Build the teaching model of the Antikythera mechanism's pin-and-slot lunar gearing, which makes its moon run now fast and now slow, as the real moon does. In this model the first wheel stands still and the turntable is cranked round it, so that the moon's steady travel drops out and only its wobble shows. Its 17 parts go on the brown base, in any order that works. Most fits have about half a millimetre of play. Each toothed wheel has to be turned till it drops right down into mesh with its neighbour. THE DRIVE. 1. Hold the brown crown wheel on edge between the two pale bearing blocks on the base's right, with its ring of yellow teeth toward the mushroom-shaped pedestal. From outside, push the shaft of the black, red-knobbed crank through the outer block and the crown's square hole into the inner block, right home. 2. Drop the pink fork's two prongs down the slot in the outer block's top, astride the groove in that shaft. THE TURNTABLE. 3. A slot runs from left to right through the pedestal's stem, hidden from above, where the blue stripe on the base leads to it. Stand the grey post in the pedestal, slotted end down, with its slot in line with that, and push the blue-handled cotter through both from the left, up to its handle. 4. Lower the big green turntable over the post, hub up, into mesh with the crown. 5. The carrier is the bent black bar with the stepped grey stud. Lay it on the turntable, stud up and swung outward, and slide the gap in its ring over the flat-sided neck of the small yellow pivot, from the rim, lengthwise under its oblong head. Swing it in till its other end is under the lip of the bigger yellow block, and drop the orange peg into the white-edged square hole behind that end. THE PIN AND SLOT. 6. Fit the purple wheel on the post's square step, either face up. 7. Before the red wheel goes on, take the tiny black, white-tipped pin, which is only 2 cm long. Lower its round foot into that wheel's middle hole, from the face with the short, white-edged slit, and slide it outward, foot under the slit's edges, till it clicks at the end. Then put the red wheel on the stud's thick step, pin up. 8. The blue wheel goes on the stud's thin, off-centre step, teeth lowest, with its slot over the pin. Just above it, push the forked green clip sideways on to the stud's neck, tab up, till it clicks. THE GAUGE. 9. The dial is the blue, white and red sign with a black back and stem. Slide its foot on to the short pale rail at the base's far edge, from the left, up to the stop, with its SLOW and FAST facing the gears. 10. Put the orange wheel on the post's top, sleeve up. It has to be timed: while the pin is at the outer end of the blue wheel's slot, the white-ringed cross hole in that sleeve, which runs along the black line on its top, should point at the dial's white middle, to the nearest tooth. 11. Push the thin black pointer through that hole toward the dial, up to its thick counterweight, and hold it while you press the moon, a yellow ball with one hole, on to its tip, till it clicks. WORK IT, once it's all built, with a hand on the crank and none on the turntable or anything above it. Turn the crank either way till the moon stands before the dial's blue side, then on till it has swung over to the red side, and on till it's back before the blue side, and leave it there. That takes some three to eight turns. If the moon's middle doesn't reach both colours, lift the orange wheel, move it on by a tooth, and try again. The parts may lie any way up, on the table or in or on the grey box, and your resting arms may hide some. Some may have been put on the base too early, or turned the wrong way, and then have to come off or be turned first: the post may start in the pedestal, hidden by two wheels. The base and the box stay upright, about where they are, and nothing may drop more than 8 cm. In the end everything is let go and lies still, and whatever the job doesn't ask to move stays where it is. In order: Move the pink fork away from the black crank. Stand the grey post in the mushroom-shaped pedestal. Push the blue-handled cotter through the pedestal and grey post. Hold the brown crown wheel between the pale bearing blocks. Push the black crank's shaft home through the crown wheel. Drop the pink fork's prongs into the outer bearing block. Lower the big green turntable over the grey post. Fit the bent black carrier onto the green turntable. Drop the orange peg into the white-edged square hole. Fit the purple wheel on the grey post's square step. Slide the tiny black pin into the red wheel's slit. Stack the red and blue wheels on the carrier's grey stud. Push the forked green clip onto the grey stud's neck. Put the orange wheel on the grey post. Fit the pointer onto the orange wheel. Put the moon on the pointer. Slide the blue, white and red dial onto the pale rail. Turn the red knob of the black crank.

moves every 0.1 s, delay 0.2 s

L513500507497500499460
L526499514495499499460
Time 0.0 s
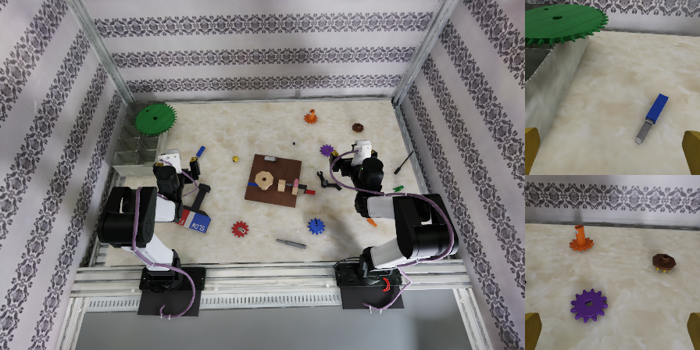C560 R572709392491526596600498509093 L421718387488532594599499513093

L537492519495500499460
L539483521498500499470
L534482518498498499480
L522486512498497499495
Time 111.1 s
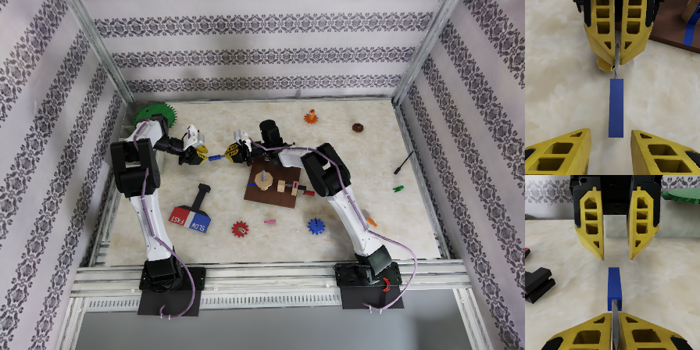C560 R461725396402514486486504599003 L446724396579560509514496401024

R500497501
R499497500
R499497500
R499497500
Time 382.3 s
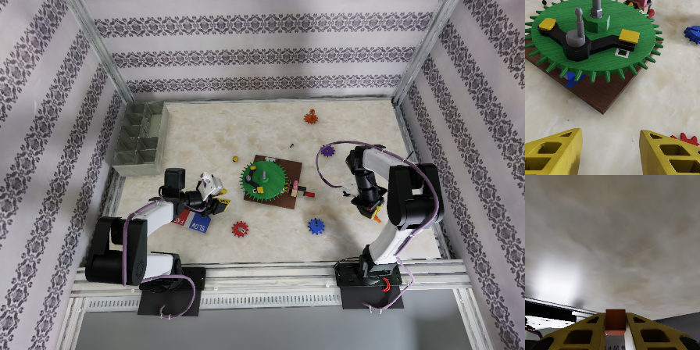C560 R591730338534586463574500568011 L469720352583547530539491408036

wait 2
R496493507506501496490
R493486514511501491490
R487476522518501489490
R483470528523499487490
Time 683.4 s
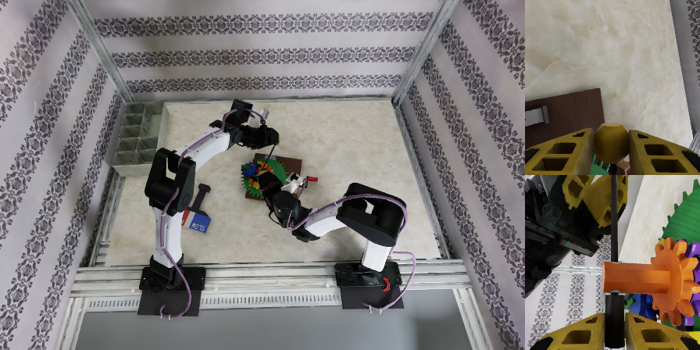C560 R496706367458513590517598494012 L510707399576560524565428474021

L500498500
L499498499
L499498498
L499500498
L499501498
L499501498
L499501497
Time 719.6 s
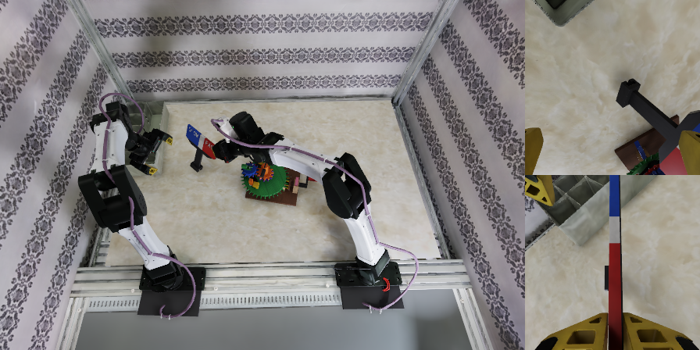C560 R459698389424558530554529579008 L415704382534591524551460576089

R539494513508476484500 L528507524510529496500
R539510513506475483500 L528508523510528495500
R540526511503475483500 L528509523510528495500
R530528501499480486500 L524510516507521496500
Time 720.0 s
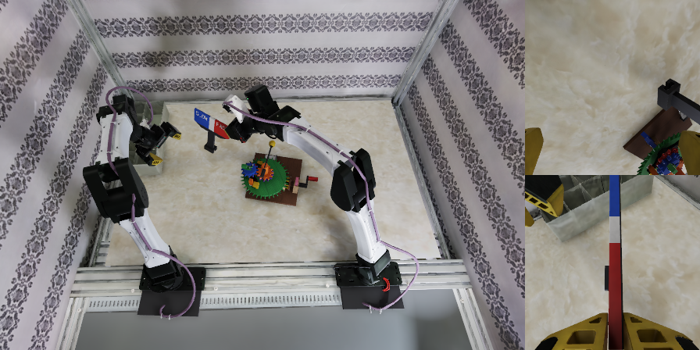C560 R470687400425560528542509590008 L420703389541588524568453556089

R531522499499481488500 L525511515508521496500
R531513500500480491500 L526510516509522495500
R525506498500483494500 L522510516507519496500
R529507497498487496500 L524512518508520495500
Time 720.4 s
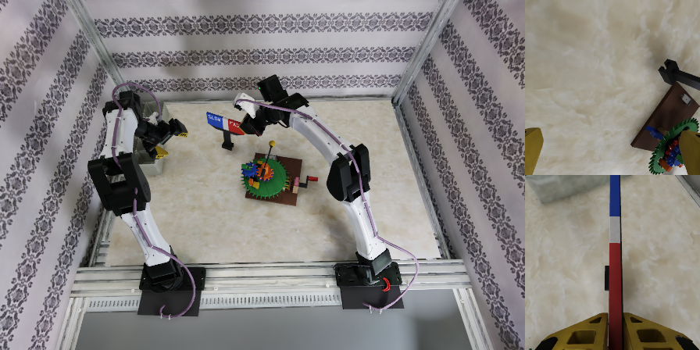C560 R480694407430568521527498596008 L425703395547585524578447534089

R532510492496490496500 L527513517509522495500
R529510488496491498500 L531513520512525495500
R529509485496492499500 L533514521513527494500
R529505480495494500500 L534515521514527494500
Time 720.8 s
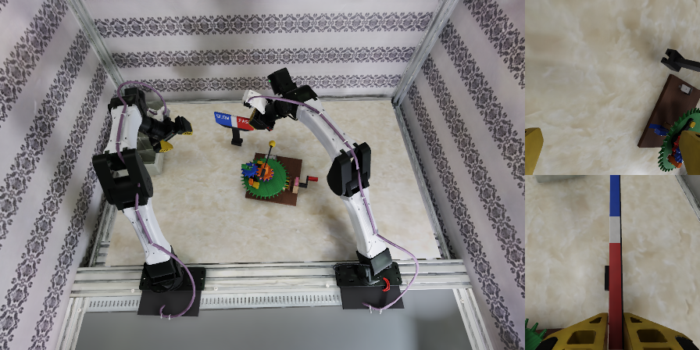C560 R489698410432571517521496598008 L429705400553582522582444513089

R526487480499495502500 L533515520515527494500
R526480479501495503500 L534516518515527494500
R525481479501495503500 L534516519516527494500
R526483480500496503500 L535517519517527493500
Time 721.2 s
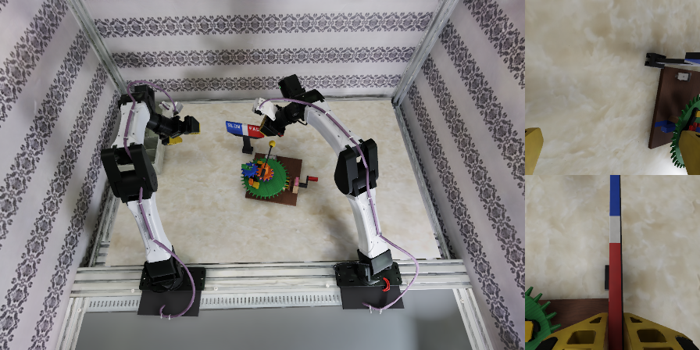C560 R496703408433573514519499598008 L435706405558579520581443489089

R527485481499498502500 L535518518517526493500
R524484482 L535519517517526493500
R522484484496500500500 L536519518518526493500
R518484485496500499500 L536519517519525492500
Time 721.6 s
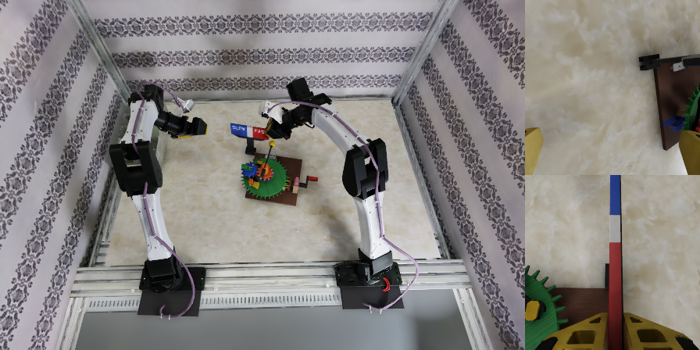C560 R500703406430570514516497599008 L442709409565574517574444462089

R516485485496500499500 L537520515519525492500
R516486485496500499500 L537521515519525491500
R516486485496500499500 L537521516521525491500
R514488486495500499500 L537522514521524491500
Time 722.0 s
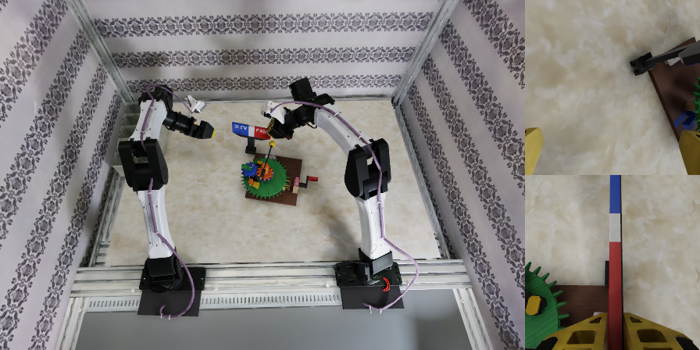C560 R501702406430570514516496599008 L449712413571570513561450438089

R508493488496500499500 L537523512521524490500
R498501488495498499500 L538522513522523490500
R494506491496498499500 L538522513522523489500
R495505494497498500500 L538523510522523489500
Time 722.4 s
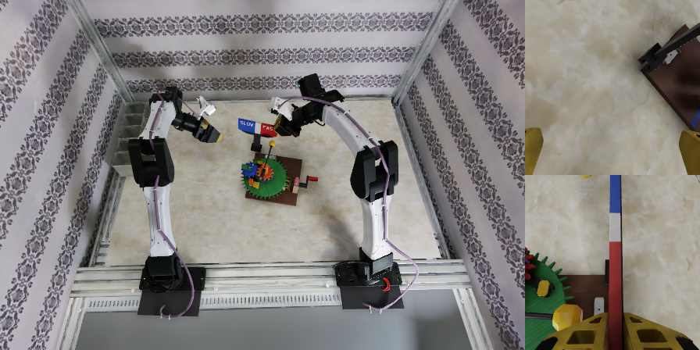C560 R507698404431571514518498598008 L458717416577563509541462417089

R494503498 L538523509523523489500
R494502499 L537524506522522489500
R494502500 L535522505520520489500
R494502500 L530520504517516490500
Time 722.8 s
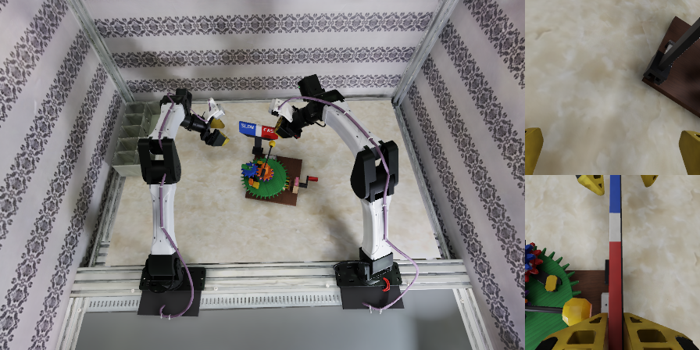C560 R507698403431572513518500598008 L465721418581558506524476406089

R496502501 L527518503514513491500
R498502502 L524517502511511491500
R499502503 L523519501509510492500
R499503503 L523521501507509492500
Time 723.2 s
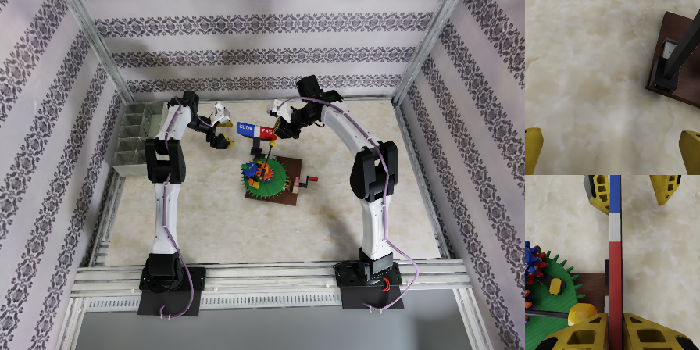C560 R506698402431571512517500599008 L470722419584554504511490401089

R500503504 L521520500505508493500
R500503503 L520518501505507493500
R500502503 L520517500505507493500
R500501503 L520517500504507493500
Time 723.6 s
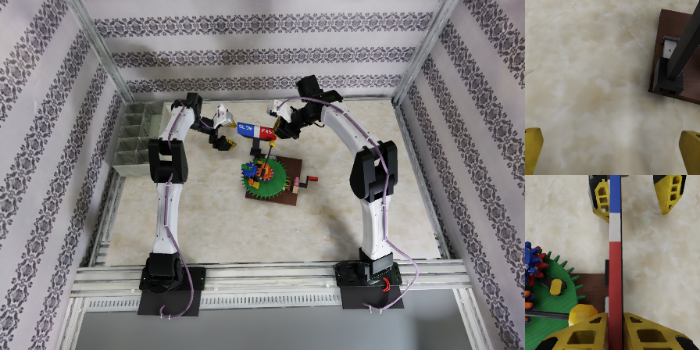C560 R505699402431571511516501599008 L472725420585552503505496400089

R500500503 L518517499503506494500
R500499502 L516516499501504495500
R500499502 L515516496499503495500
L514515497498503495500
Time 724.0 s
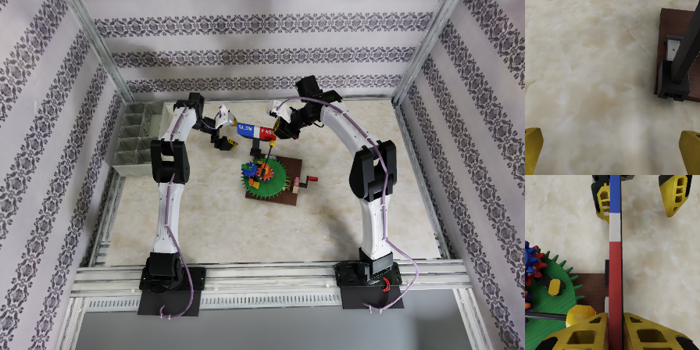C560 R505699402431571511516501599008 L473725421586551502502501400089

L514516496498503495500
L514515496498503495500
L514515497498503495500
L512515496498503496500
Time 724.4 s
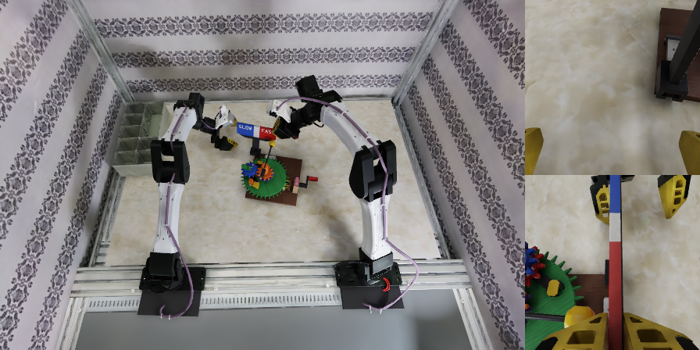C560 R505699403430571511516500599008 L474725420587550502501501400089

L508513497498502497500
L503505500
L499498501
L498497502
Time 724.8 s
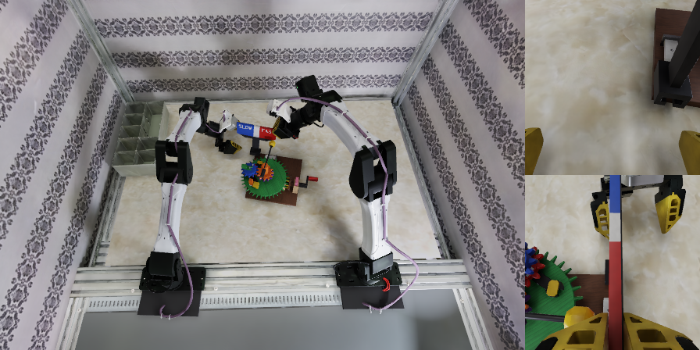C560 R505699403430571511516500599008 L477730419588548498499498400089

L498497501
L498498501
L498498501
L498498501
L499498501
L500498501
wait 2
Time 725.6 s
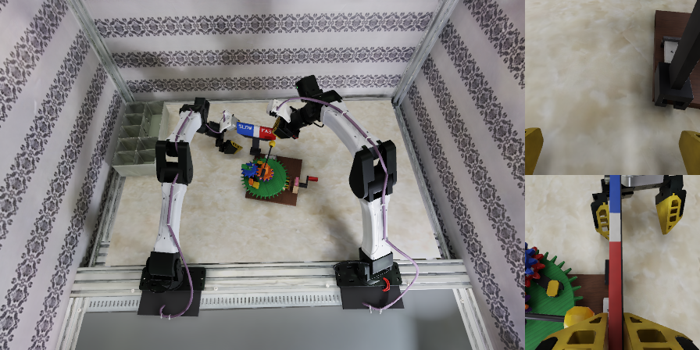C560 R505699403430571511516500599008 L478729420588547499499500400089

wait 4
R500502497500500498500 L499501499
R499504494499500496500 L499501498
R500505494499500495500 L504505498499499502500
R501506493499500494500 L509508498499498503500
R502506492499500493500 L512511497499498504500
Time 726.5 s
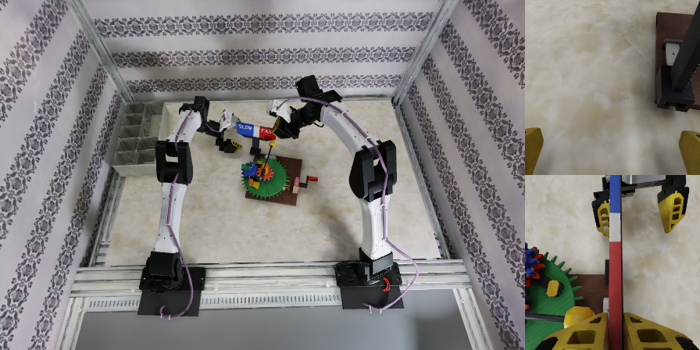C560 R505699403431571512516500599008 L478730420588547499499500400089

R504506492499501493500 L515505498502498504500
R504505492498501493500 L516494501505499503500
R504504493498500494500 L511486504507499502500
R504503493498500495500 L508482506507499502500
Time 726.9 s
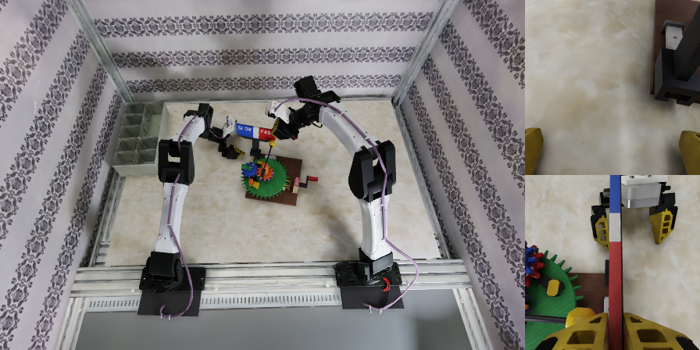C560 R505700402433573512516499599008 L481738417587549496499494400089

R503504493499500496500 L506483504506499502500
R503506493498500496500 L507484502505499502500
R503505493498500496500 L509486499505499503500
R503505494498500497500 L510487499505500503500
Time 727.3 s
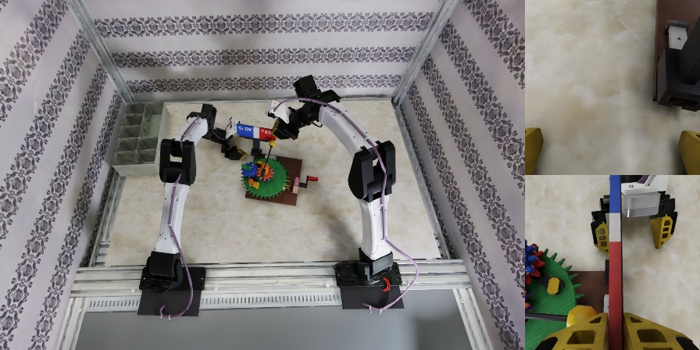C560 R505700402434574512517499599008 L483738417587549497499495400089

R502503496 L508486500504500503500
R501501498 L505486502504499502500
R501501498 L502486503504499502500
L502486503504499502500
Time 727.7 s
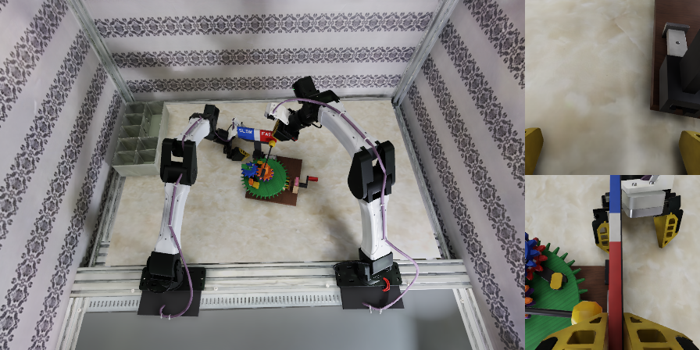C560 R506700401436576511517500599008 L484738416587549497499496400089

L502486503504499502500
L502486503504499502500
L502486502504499502500
L502487503504499501500
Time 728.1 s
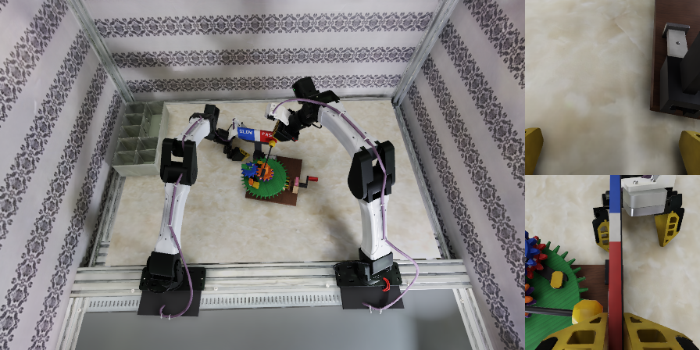C560 R506701401436576511517500599008 L484738416586550497499496400089

L501491503
L500497502
L499503500
L499504499
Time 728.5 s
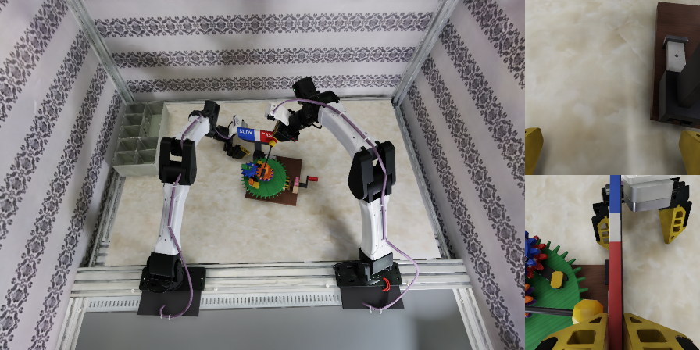C560 R506701401436576511517500599008 L485733417586551500500500400089

L499502499
L500502500
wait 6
R501499499 L501502499
R503499499 L503502499
R504499499 L504502499
R505499499 L505503498
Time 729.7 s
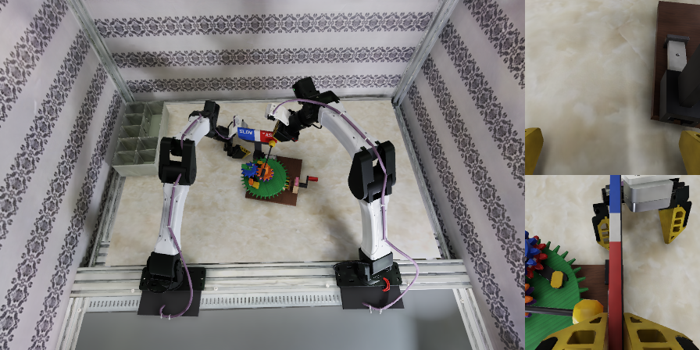C560 R506701401436576511517500599008 L485734417586551500500500400089

R506499499 L506503497
R507499499 L506503497
R507499498 L506502498
R507499498 L506501498
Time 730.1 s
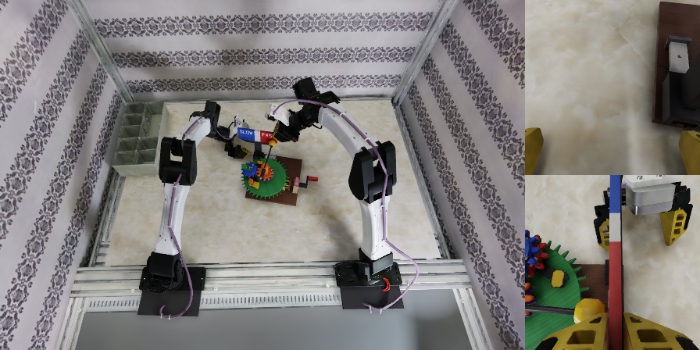C560 R506701400436576511516499599008 L486735417586551500500499400089

R508499498 L506500498
R509499499 L506501498
R510499499 L506499499
R510499500 L505498500
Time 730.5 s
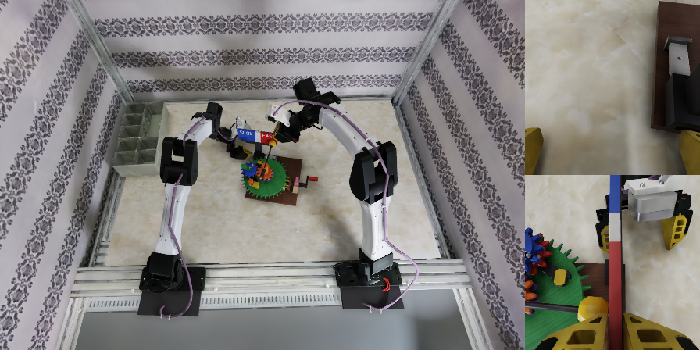C560 R506701399436576511515499599008 L488736416586551499500498400089

R509498501 L503498499
R508498502 L502498500
R508498502 L502498499
R508498502 L502497500
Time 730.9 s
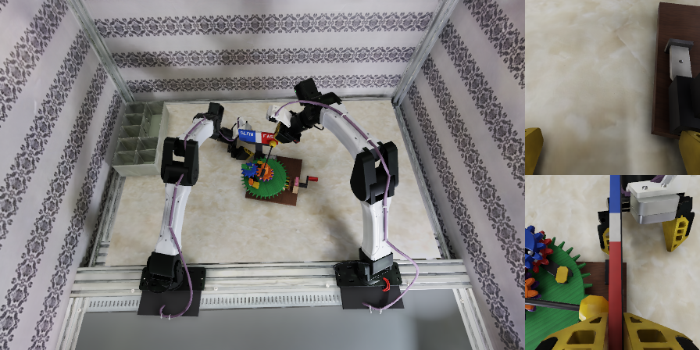C560 R507701399435576510515499599008 L488736416586551499500498400089

R508498502 L502497500
R507498502 L501496500
R505498502 L501496500
R504498502 L500496500
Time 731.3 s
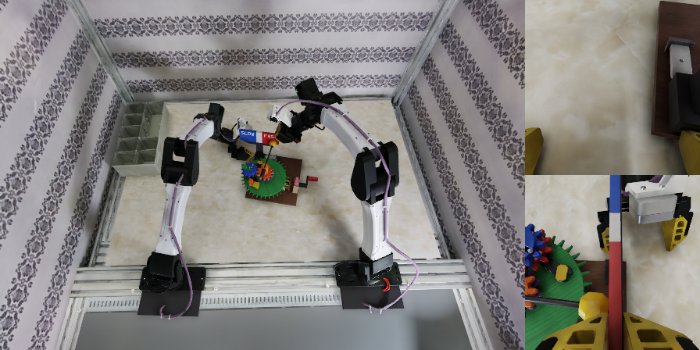C560 R507701399435575510515500599008 L489736416586551499500498400089

R504498502 L500496501
R504498502 L500496501
R504498501 L500498500
R503498501
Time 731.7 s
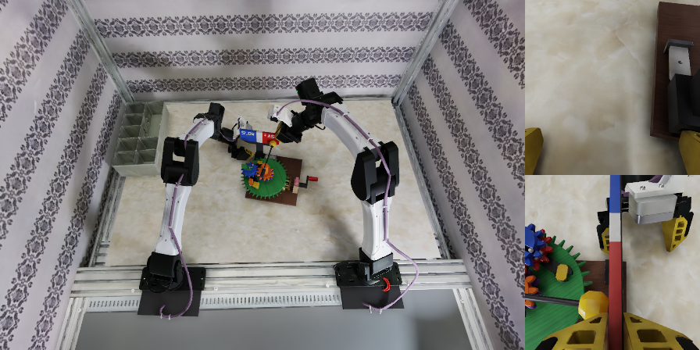C560 R508701399435575510515500599008 L489735416586551499500499400089

R503498501
R503499501
R502498501
R502498501
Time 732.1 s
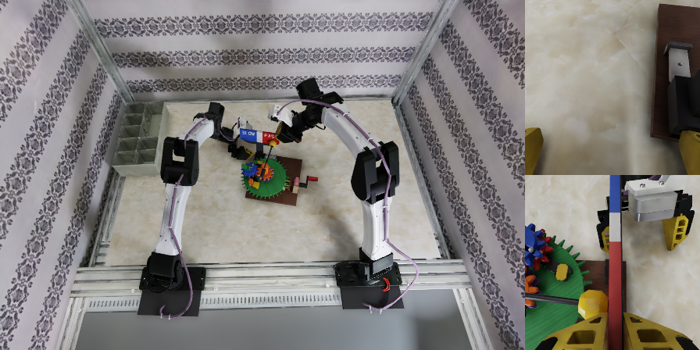C560 R508701399435575510515500599008 L489735416586551500500499400089

R502498501
R502498501
R501498501
R501498501
R501498501
R500498501
R500498501
R498498501 L499500501
R496498502 L497500501
R493498503 L496500501
R491499504 L495500501
R488499504 L495500501
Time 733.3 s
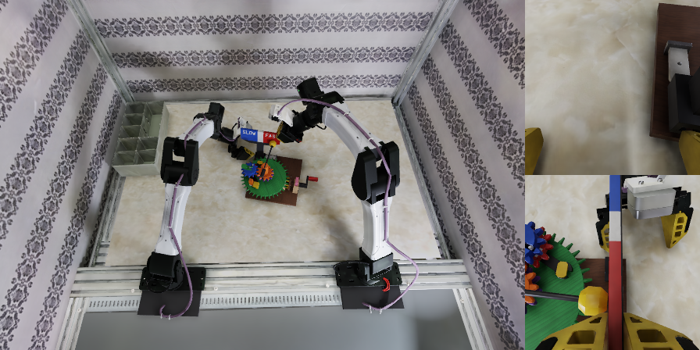C560 R509701399436576510516500599008 L489735416586551500500499400089

R485499505 L495500501
R484500505502499503500 L496500501
R484502504501498503500 L496500501
R483506502500498503500 L497499501
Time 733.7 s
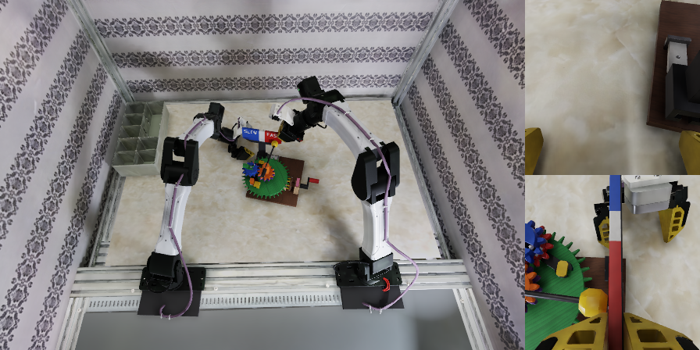C560 R510699400438578512518499598008 L489735416586551500500499400089

R483506502500498503500 L497499501
R483507502500497503500 L497499501
R484507502500497503500 L497499501
R486507503500498503500 L497500501
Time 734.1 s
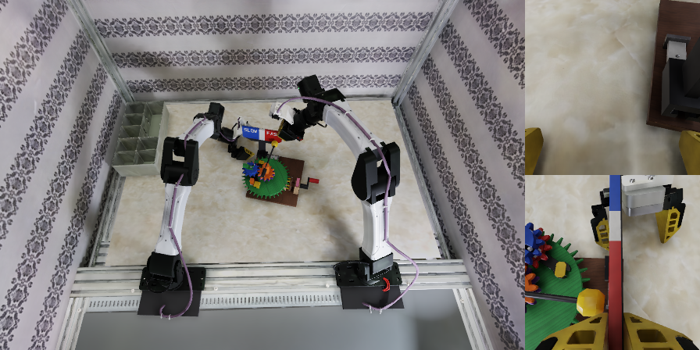C560 R510698400438578512518499598008 L489735416586551500499500400089

R486509502500498503500 L498502501
R487509502500498503500 L498502500
R491508503500498503500 L499502500
R495506502499499502500 L500503499
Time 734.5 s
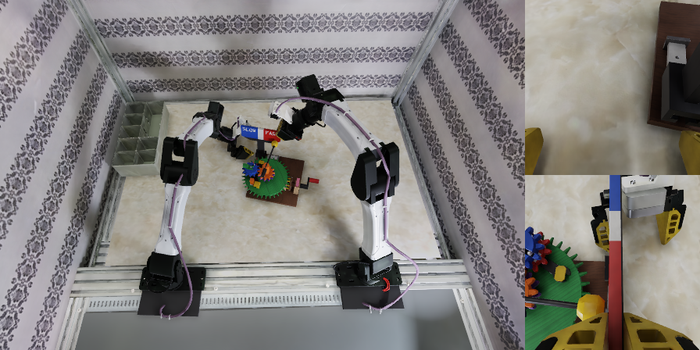C560 R508699400438577512517498598008 L488734417586551500500501400089

R497504500 L501503499
R498501499 L502503498
R499499498 L502502498
R499498498 L502502499
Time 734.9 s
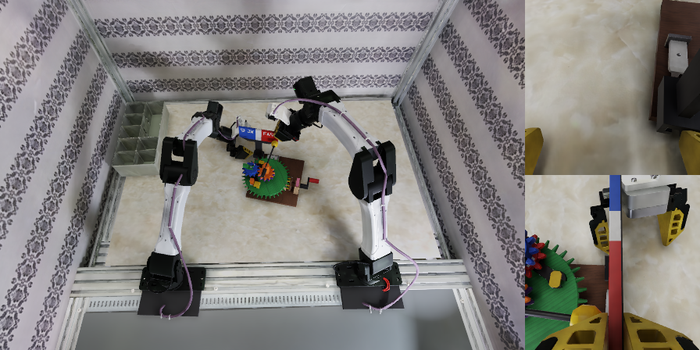C560 R507701401437577512517499598008 L488734417586552500500501400089

R499499498 L502502499
R499499498 L502502499
R499499499 L502502499
R499499499 L502502499
R499498498 L502502499
R499498498 L502502499
R499498498 L501502499
R499498498 L501502500
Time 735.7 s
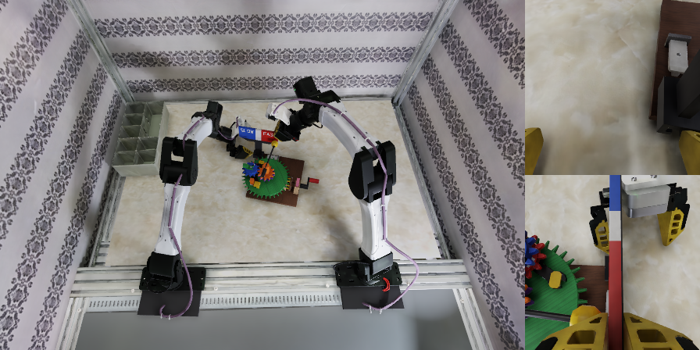C560 R507701401437577512517499599008 L487734417586552500500500400089

R499498498 L501502500
R499498498 L501502500
R499498498 L501502500
R499498499
R499498499
R499498499
R499498499
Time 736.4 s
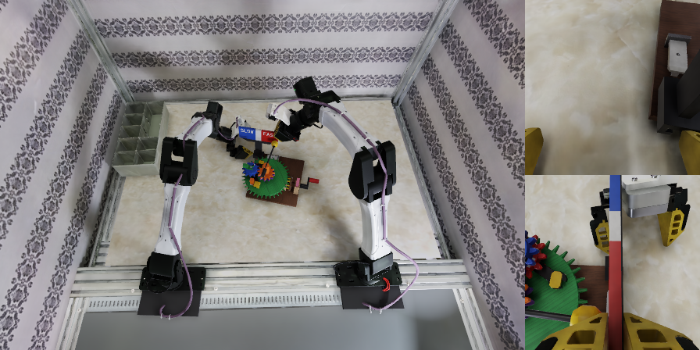C560 R507701401437576511517499599008 L487734417586551500500500400089

R499498499
hold
R502499500
R504499501500502499500
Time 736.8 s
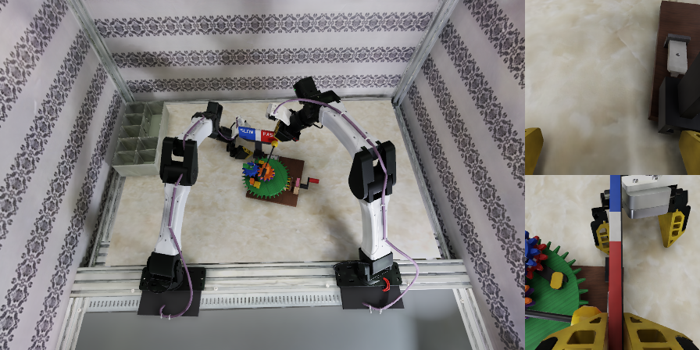C560 R506701401436576511517500599008 L488735417586551500500500400089

R506499502500503499500
R509499502500504498500
R510499501500504498500
R512499501500504498500
R511499501501504497500
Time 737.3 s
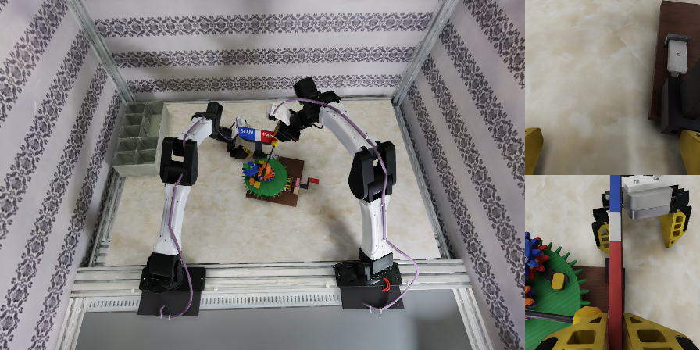C560 R507701401435576511517501598008 L488735417586551500500500400089

R510498501501504497500
R510498501501504496500
R510498501500504496500
R510498501500504496500
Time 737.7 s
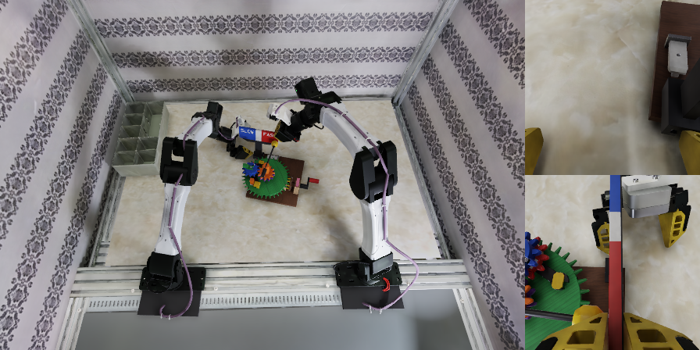C560 R507701401435575511518501598008 L488735417586551500500499400089

R510498501501503496500
R509498501501503496500
R508499501501502496500
R506500501501502496500
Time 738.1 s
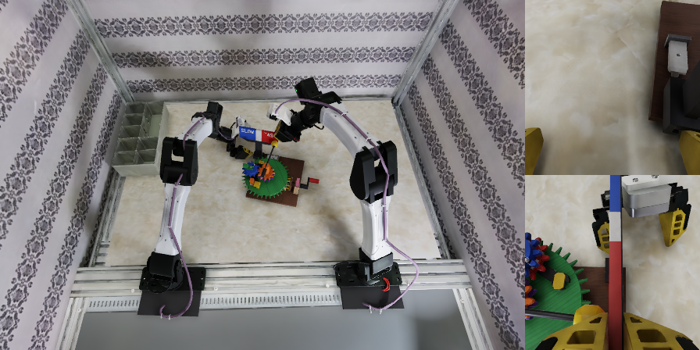C560 R507701400435575511519502598008 L488735417586551500500499400089

R505501502501501497500
R504501502
R502500502
hold
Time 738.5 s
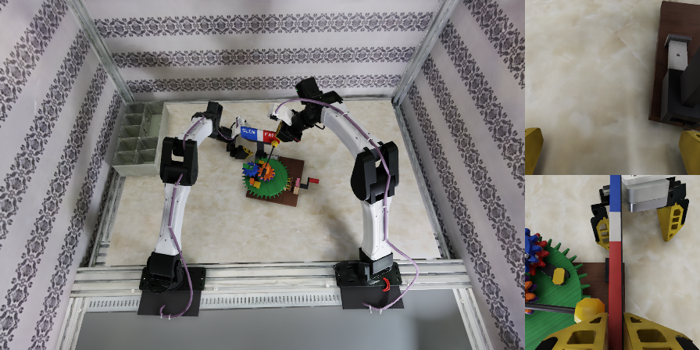C560 R508701400437577512520501598008 L488735417586551500500499400089

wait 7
R501499502
R502499502
R502499503
R502499503
R501499502
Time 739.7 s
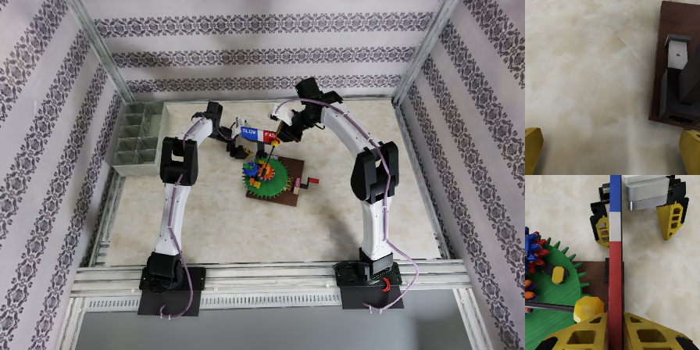C560 R509701400438577512520500598008 L488735417586551500500499400089

R498499501
hold
hold
R498501500
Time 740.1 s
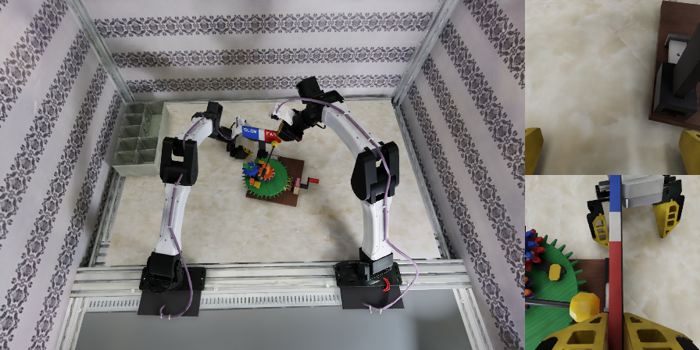C560 R509700401438577513520499598008 L488735417586551500500499400089

R498502500
R498502500
R498502500
R499503500
R499503500
R498503500
R498503500
R499503500
R498503499
R498503499
R498504499
R498504498
R498504499
R498505499
R498505499
R498506499
R498506499
R498506498
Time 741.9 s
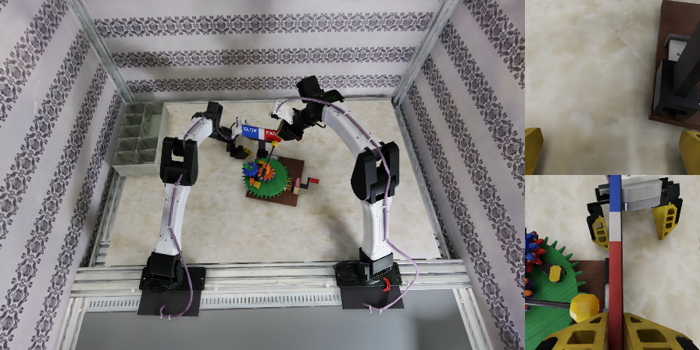C560 R509700401438577513520499598008 L488735417586551500500499400089

R499505498
R499505498
R499503499
hold
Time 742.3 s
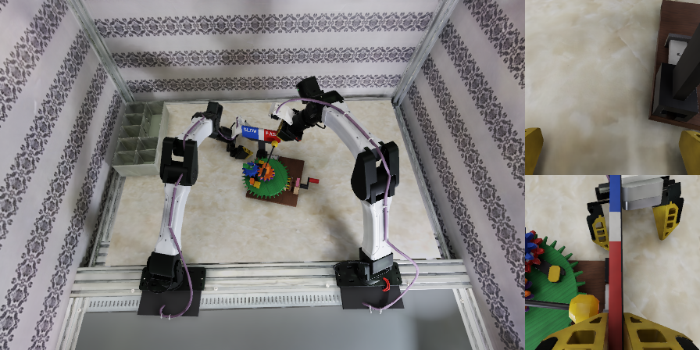C560 R509701401438577513520500598008 L488735417586551500500499400089

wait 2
R500501499
R501501498
R501501498
R502501498
R503501498
